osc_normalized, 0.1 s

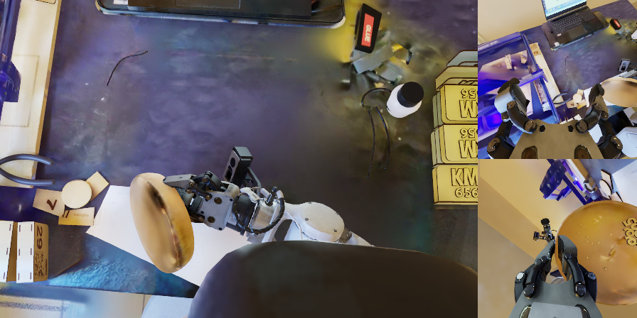R 292 163 150, 30 95 2, -70 24 -67, 5. L 358 440 311, 77 -32 -56, -40 -92 -2, 120. Camera 176 38 991, 19 2 -98, 8 -100 0

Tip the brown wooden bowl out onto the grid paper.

[0.004, -0.155, 0.021, 0.040, 0.112, -0.002, 1.00, 0.000, 0.000, 0.000, 0.000, 0.000, 0.000, -1.00]
